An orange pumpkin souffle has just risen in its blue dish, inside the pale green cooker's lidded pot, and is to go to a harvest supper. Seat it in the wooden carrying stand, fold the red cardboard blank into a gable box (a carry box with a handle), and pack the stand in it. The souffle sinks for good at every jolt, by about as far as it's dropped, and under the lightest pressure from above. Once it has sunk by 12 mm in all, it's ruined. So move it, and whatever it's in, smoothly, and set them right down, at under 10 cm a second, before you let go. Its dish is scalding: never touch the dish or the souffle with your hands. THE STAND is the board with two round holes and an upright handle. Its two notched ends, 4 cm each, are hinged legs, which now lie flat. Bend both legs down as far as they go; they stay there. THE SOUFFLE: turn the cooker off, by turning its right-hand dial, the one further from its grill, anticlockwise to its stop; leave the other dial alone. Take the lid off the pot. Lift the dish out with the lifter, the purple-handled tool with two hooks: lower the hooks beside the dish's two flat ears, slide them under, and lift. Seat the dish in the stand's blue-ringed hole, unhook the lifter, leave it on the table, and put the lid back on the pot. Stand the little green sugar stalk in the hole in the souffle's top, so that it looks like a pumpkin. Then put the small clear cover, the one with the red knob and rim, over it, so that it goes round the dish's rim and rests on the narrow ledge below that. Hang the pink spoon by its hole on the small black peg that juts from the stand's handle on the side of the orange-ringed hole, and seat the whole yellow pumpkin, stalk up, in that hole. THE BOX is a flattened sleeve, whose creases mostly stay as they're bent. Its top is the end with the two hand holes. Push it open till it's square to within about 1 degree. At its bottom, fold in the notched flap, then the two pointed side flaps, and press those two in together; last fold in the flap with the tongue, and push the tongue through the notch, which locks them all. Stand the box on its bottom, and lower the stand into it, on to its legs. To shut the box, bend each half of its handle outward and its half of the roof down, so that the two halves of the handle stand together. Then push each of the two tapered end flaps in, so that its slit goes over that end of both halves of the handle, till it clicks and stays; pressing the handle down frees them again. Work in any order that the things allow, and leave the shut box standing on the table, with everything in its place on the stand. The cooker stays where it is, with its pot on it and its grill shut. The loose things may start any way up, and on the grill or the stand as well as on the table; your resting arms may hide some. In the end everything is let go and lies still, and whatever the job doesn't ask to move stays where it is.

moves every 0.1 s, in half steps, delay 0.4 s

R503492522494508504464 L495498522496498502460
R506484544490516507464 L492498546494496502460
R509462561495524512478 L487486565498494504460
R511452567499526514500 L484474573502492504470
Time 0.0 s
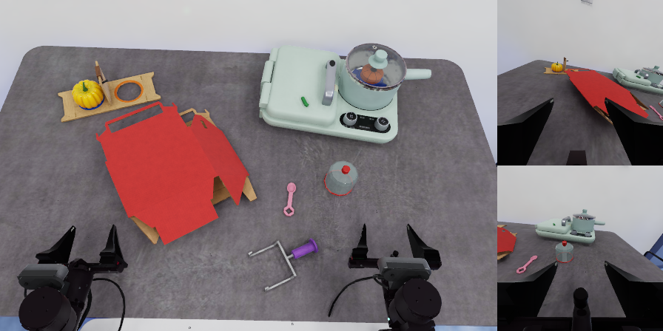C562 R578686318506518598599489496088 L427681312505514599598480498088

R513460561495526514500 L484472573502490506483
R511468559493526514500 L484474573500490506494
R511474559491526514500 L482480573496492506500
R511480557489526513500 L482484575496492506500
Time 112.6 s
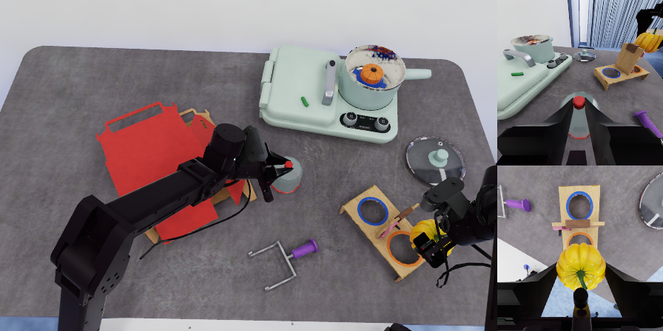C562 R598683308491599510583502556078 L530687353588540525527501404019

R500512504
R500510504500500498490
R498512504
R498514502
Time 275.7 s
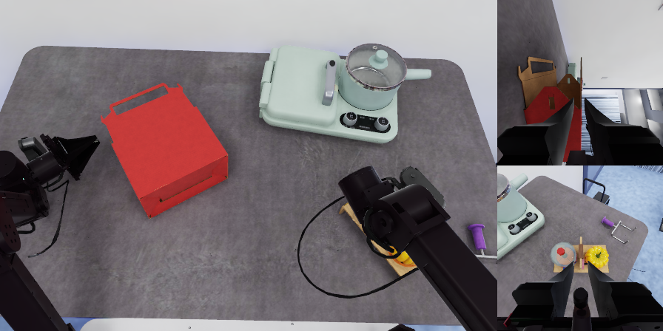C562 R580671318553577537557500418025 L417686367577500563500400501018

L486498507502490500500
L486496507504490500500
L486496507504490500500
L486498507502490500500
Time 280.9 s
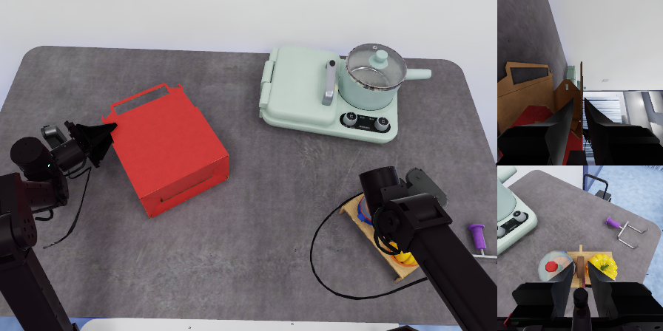C562 R588682323553577536557500418025 L427686376576500565500400500018

L496498502
L496498502
L496498502
L496498502500498500483
L496496502500498500483
L498496502500498500494
L498506500
L498506500
L498506500
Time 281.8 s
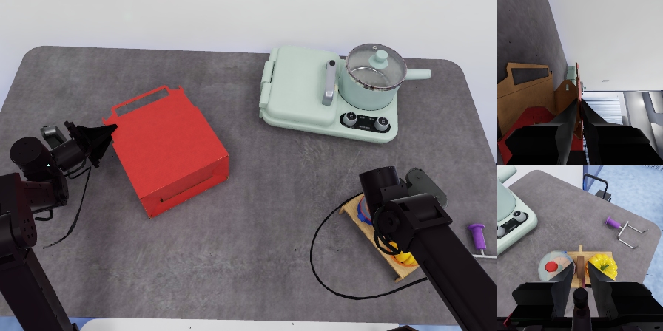C562 R588682323553577536557500418025 L426685376575500566501400499005

L500506500
L500506500
L507488490508500504499
L515470479516500509499
L524454469525500515499
L530444466531500520499
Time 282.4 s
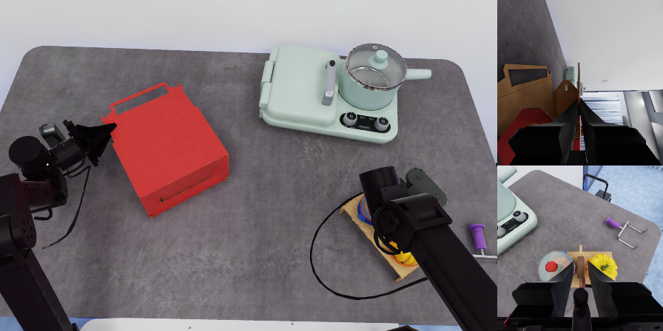C562 R588682323553577536557500418025 L426685377575500566501400499003

L534446464533500520499
L536450464531500518499
L538452464531498518499
L538454462529498518499
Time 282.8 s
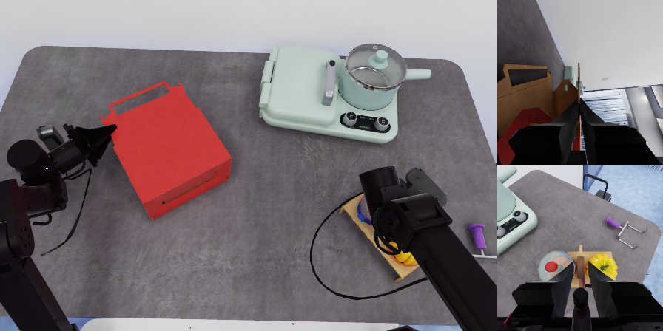C562 R588682323553577536557500418025 L429680372574498567507401490003

L540456462529498518499
L540460462529498518499
L544464460529496518499
L544466460529496518499
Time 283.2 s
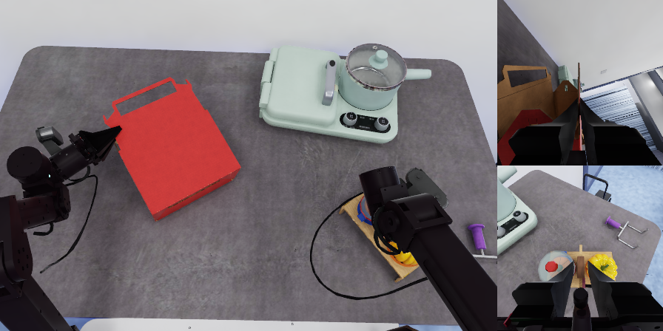C562 R588682323553577536557500418025 L435671365575495566517405473003

L546470460529496518499
L546474460527496517499
L546476458527496517499
L548480458525498517499
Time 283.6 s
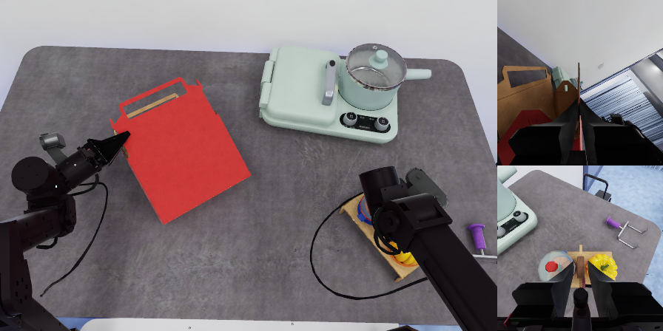C562 R588682323553577536557500418025 L443664357574491566528414458003

L548484458523498517499
L550488459523496517499
L550492459523496517499
L548496458523496517499
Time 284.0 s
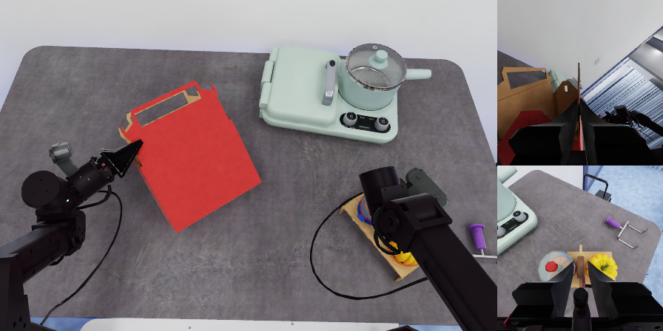C562 R588682323553577536557500418025 L452659349574488566538426444003

L548500458523496517499
L548502458523496517499
L548506458521496517499
L546508458521496517499
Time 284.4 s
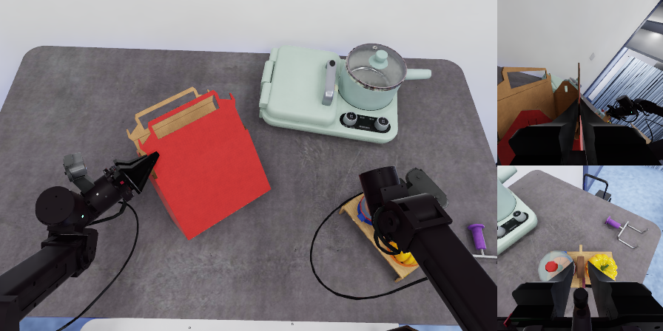C562 R588682323553577536557500418025 L462656341575486565546441434003

L546512458521496517499
L544514458521496517499
L536514464519494517499
L530512471517494515499
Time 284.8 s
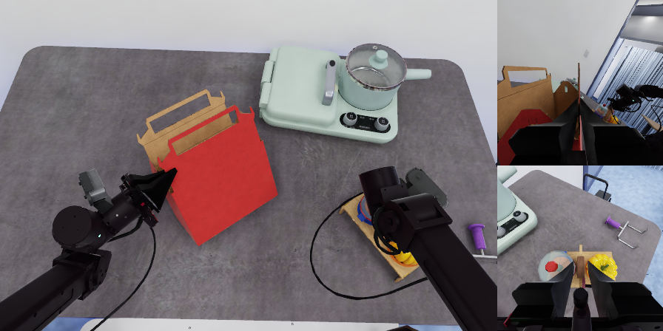C562 R588682323553577536557500418025 L471656332575484564553457426003

L523512479513496513499
L517512481511496511499
L515512481512496509499
L517512483512496509499
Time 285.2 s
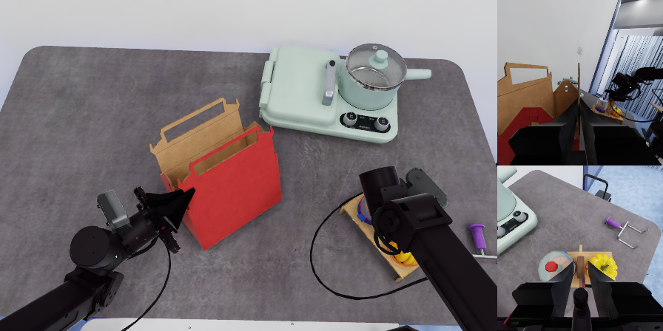C562 R588682323553577536557500418025 L480658323577483562557474422003

L515512483512496509499
L515510483512496509499
L515510483512496507499
L515512483512496507499
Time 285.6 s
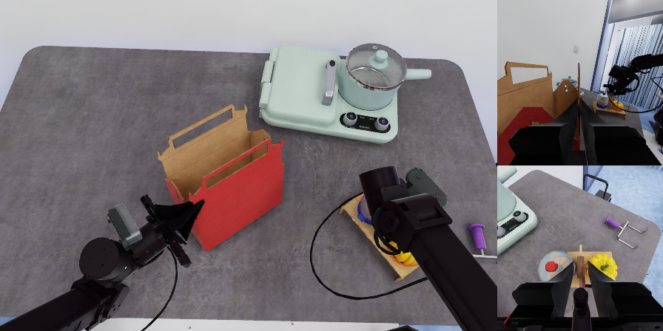C562 R588682323553577536557500418025 L484660319578483561559485421003

L513510481515496511499
L513506481519498513499
L513506483525498519499
L513506483529500524499
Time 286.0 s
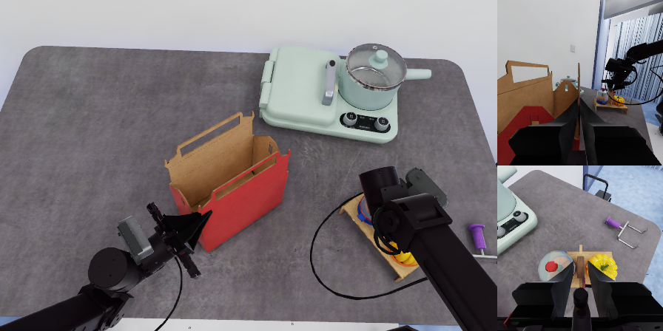C562 R588682323553577536557500418025 L488663315578483560560494420003

L513506483533500526499
L511508485533500528499
L511508485533502528499
L513510485533502528499
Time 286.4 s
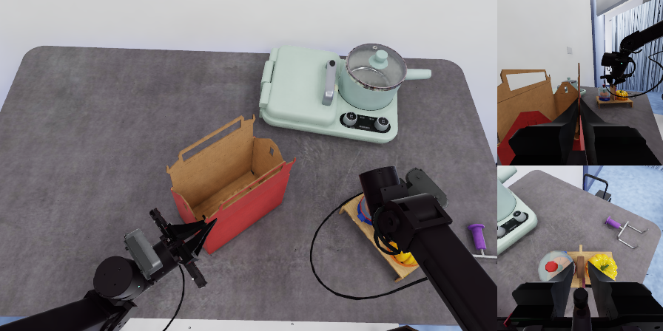C562 R588682323553577536557500418025 L490664312579482559561512422003

L513512485535500528499
L511512485535500528499
L511512485533500528499
L511514487533500528499
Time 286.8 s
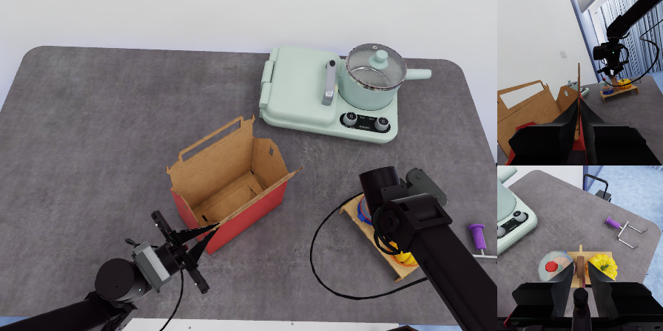C562 R588682323553577536557500418025 L492664309582483555557538427003

L511516487533502528499
L509516486533502528499
L509516488533500528499
L509518488533500528499
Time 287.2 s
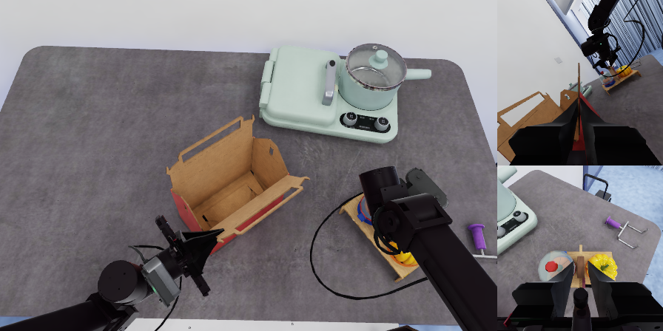C562 R588682323553577536557500418025 L494666307584486552548563439003

L507518490533502528499
L507518490533502528499
L504512492521502517499
L504512492519500517499
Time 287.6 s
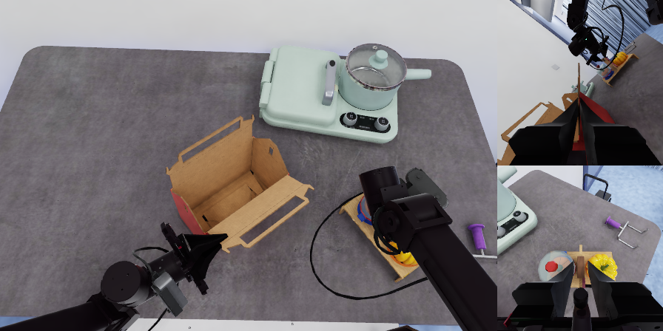C562 R588682323553577536557500418025 L495668305586490550535583456003

L504514492523502519499
L504514494517502515499
L502514494519502517499
L502516494525502521499
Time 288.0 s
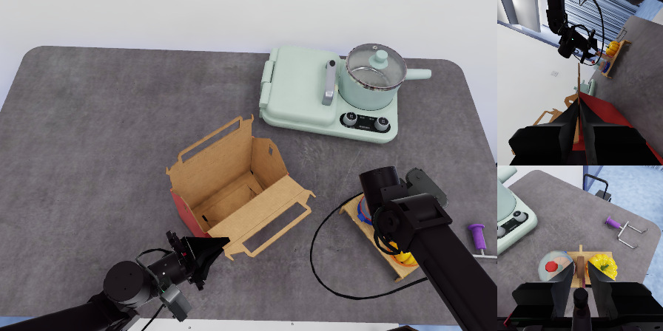C562 R588682323553577536557500418025 L496671304587493548522594473003

L502514494519502517499
L502508494508502508499
L502504494
L502504496
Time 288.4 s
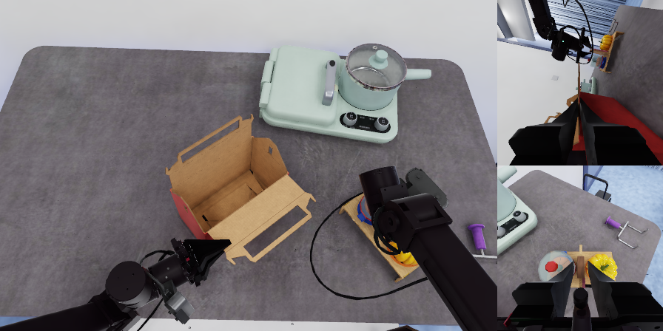C562 R588682323553577536557500418025 L497673303588496548511599487003

L502502496
L502502496
L502504496
L502502496
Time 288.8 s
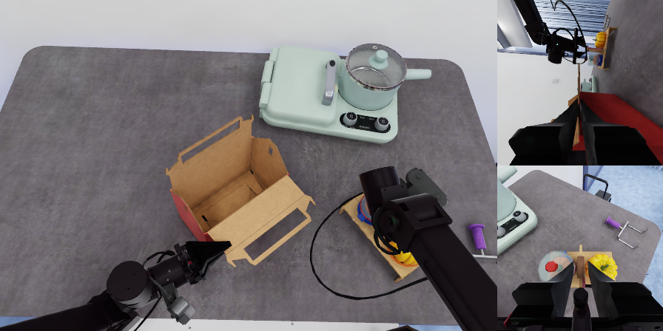C562 R588682323553577536557500418025 L497674303588498547505600494003

L502502496
L502502496
L502502496
L502502496
L502502496
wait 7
L500508498508500506499
L500512498517500515499
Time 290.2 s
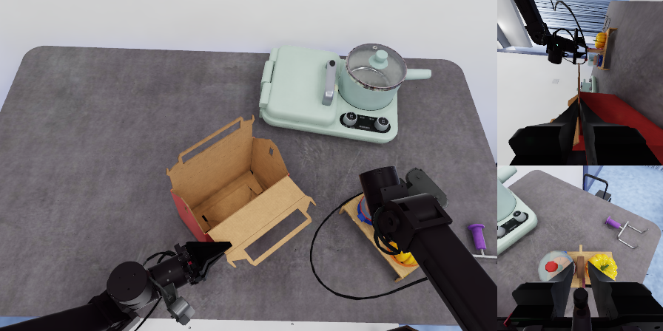C562 R588682323553577536557500418025 L497674303588498547506600494003

L500510500515500513499
L500508500508500506499
L500506500
hold
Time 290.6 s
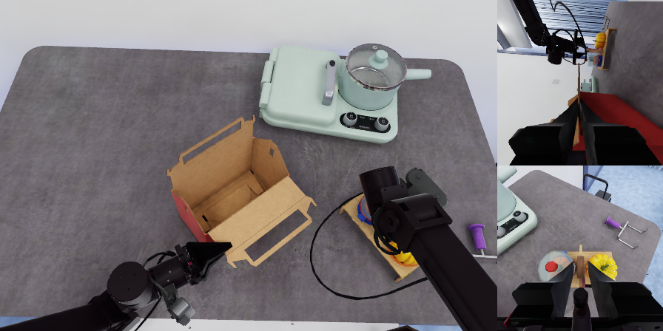C562 R588682323553577536557500418025 L497674302588498547504600496003

hold
hold
hold
R500500500500500498474 L498502500502500502519
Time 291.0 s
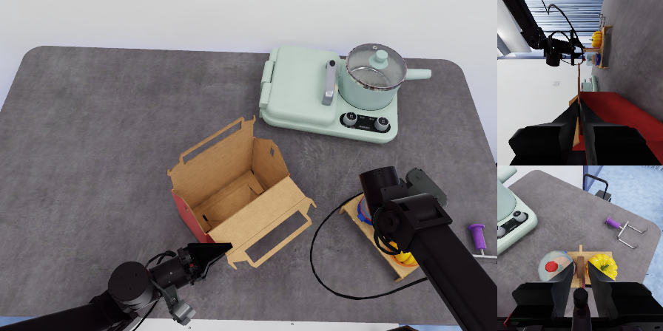C562 R588682323553577536557500418025 L497675302588499547501600501003

R500500500500500498474 L498502500500500502519
R500500500500500498489 L500500502500500502513
R500500500500500498489 L500490502
R502500500500500498489 L500488502
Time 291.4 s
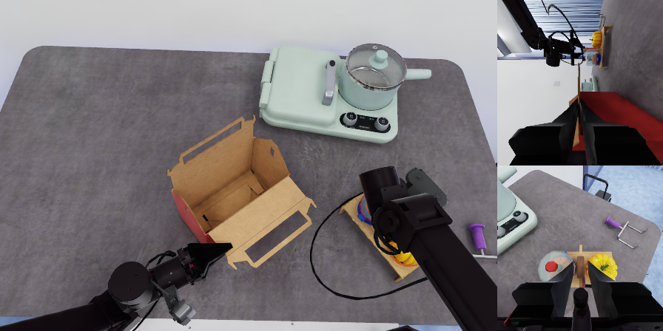C562 R588682323553577537557500418018 L497675302588499547500600501005

L500488504504500496500
L500488504504500496500
L500488504504498496500
L498488504504498496500
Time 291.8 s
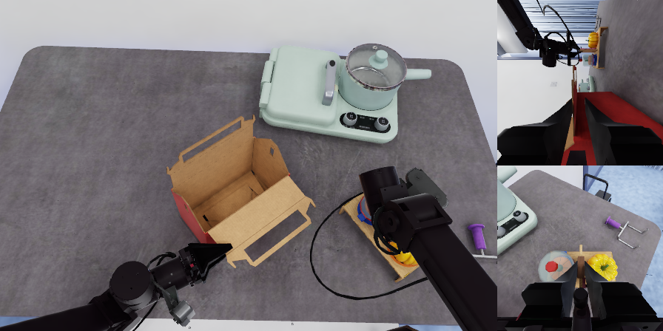C562 R588682323553577537557500418012 L497677302589503546498600499020

L484488495
L469488488
R502490500 L461490482
R502478500 L459492480500498496500
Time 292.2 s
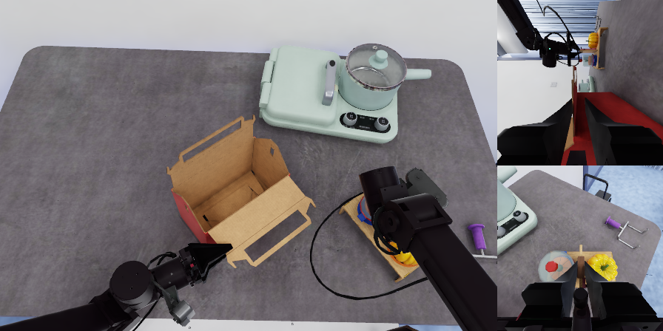C562 R588682323553577537557500418012 L497677302589502546498600499020

R502462500500498500490 L471494484486492491500
R502448504502496500490 L482494493473486485500
R499430510506486500490 L490496501467480482500
R499420510506478500490 L492498506465478480500
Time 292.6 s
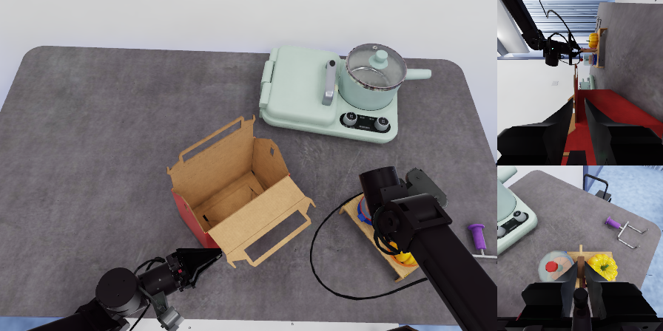C562 R588682323553577536557499418012 L491677299588501547499600500020

R499414512506470500490 L494496506465478480500
R495414514506466500490 L494494506465478480500
R487416511506462498490 L494492506465478478500
R479418511506462500490 L494490506467476478500
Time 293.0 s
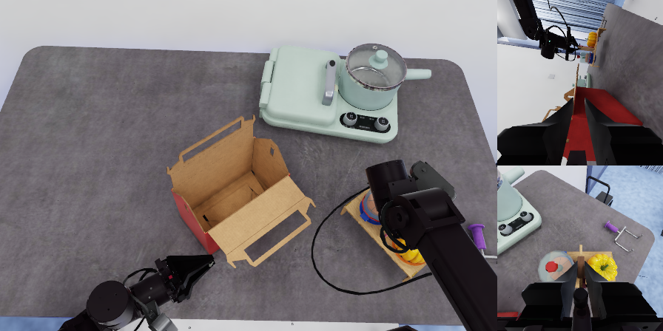C562 R588674323550578538563498422012 L489677296585503552507598484020

R470420508504462500490 L494488506467476478500
R460420508506462502490 L494488506467478476500
R452426505506464502490 L494488506467478476500
R442432505506464504490 L494488504467478478500
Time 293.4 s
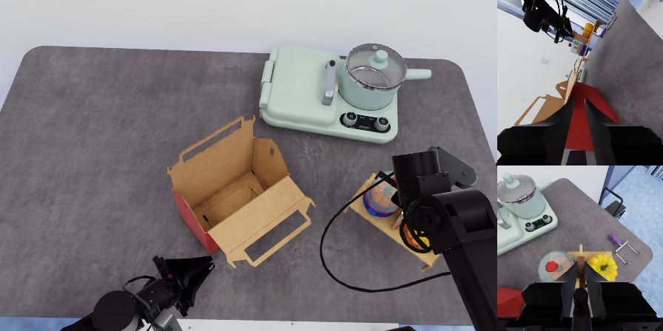C562 R587660324541578548578498437012 L488679296579509561518591463020

R458452506506476504490 L496486506479484483500
R458452504506476504490 L496488504479484483500
R448442503506470502490 L498486502475482481500
R458450506508478504490 L498482504481486483500
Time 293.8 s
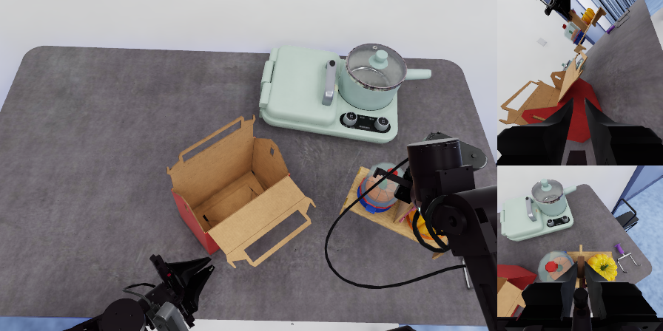C562 R580648324529578556590498457012 L487680295572516567532578447020

R452456503508476506490 L496486506479484481500
R442452501506470504490 L496486502473482479500
R456460502506478504490 L498484504483486483500
R450466501506476506490 L498486504481484483500
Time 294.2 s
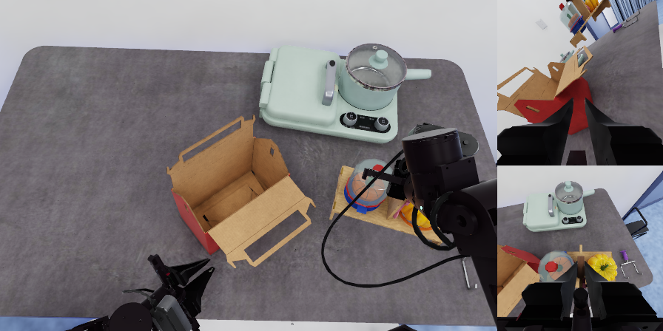C562 R571640324519578560596497473012 L487680295567522571542567439020

R438466499506470504490 L498486502475482481500
R420466496508464508490 L498486502469480476500
R416470496508464508490 L498490502467478476500
R444478499506478508490 L498488502479484483500
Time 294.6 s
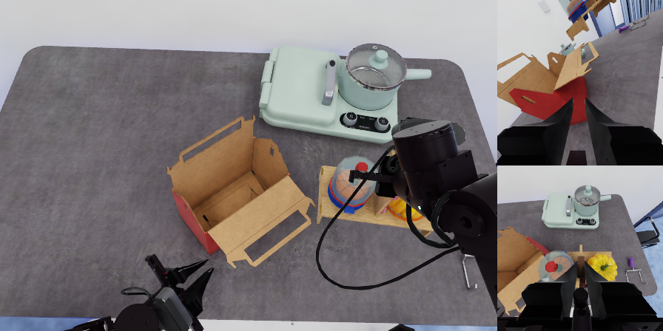C562 R563635324509578561599497489012 L486681295563528572552554434020

R444482499506478508490 L498488502481486483500
R432484496506472508490 L500488502477484481500
R440484499506476508490 L502484502483486483500
R434484499507476510490 L502486502481486483500
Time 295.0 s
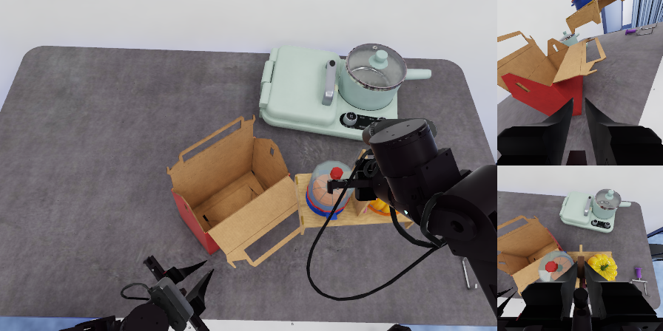C562 R550633322496579562599497510012 L486682294558537572563535431020

R424484498507472510490 L500486502477484481500
R436484501507478510490 L500486502481486483500
R432486498505476510490 L502488502483488483500
R426484494505472510490 L502488502483488483500
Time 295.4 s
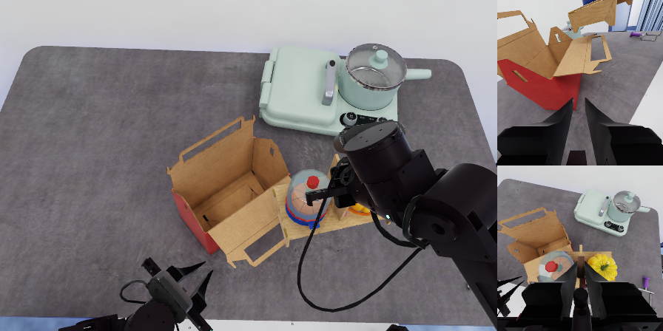C562 R541633320488579559597497525012 L486683294555544571570521432020

R436484499505476512490 L504486502487490485500
R440482497505478514490 L504484504495494490500
R444482497505480512490 L504484504500496494500
R446484499505482510490 L504482506502498494500
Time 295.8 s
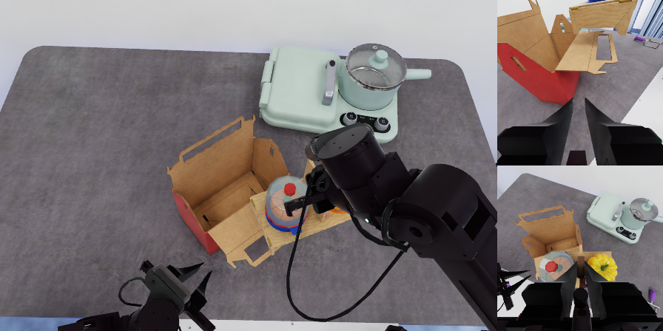C562 R530635319479579557592496539012 L485683293553550569577507436020

R456482500503486512490 L504482506504498494500
R462478500505488512490 L504480506504498494500
R464476500505488512490 L504480506504498494500
R466478500505490512490 L504480506504498494500
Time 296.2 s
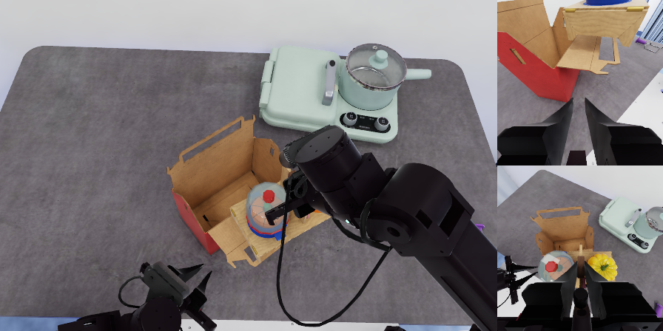C562 R521636318472580554586496551012 L485684293552552568579502439020

R468478500503490514490 L506480506504498494500
R470478500503492514490 L504480506504498492500
R472484501503492512490 L504486504504498494500
R474486503503492512490 L502488504
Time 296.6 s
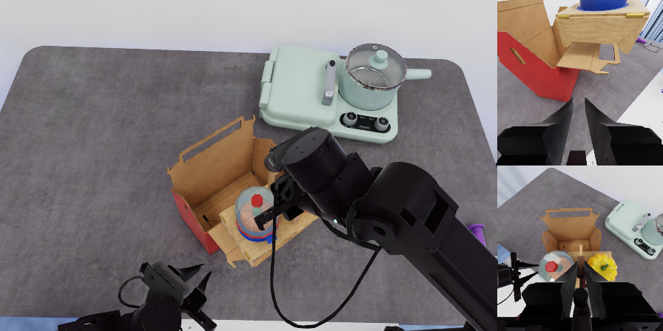C562 R517636317468580551582496556012 L485684293552553568579502439020

R476488503503494512490 L502490506
R480484501503496512490 L502490506
R484480501503498512490 L502488506
R484480501503498512490 L502488506
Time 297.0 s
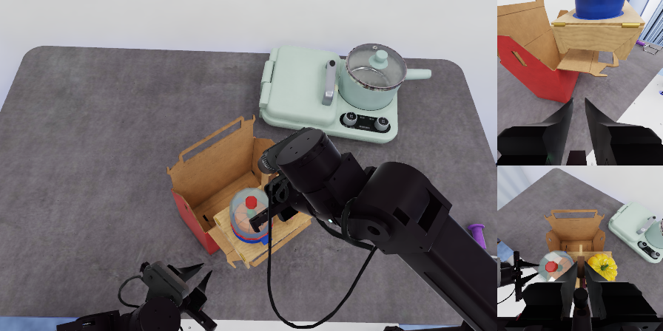C562 R514637317466579550580497560012 L485683293552552568579501439020

R486480503503498512490 L502490506
R486478503503498512490 L502490506
R484478501503498512490 L502488506
R484478501503498512490 L502488506
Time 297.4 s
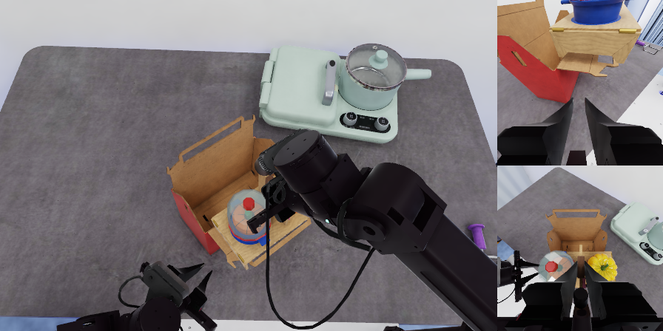C562 R514638317465580550580497561012 L485683293552551568579501439020

R486478503503498512490 L502490506
R486478503503498512490 L502488506
R486478501503498512490 L502488504
R484478501503498512490 L502490504
R486478501503498512490 L502488506
R486478503503498512490 L502488506
R486478503503498512490 L502488506
R486478501503498512490 L502488506
R484478501503498512490 L502488504
R486478501503498512490 L502488504
R486478503503498512490 L502490506
R486478503503498512490 L502490506
R486478501503498512490 L502488506
R484478501503498512490 L502488506
R484478501503498512490 L502490506
R486478503503498512490 L502490506
R486478503503498512490 L502488504
R486478501503498512490 L502488504
R482478497505496516490 L502488506
R478478495505496518490 L500488506
R476476495505496520490 L502488506
R474474497505496520490 L502490504
R476474503505498518490 L502490504
R478474507505498516490 L502490504
R478474509503498516490 L502490504
R478476509503498514490 L502488506
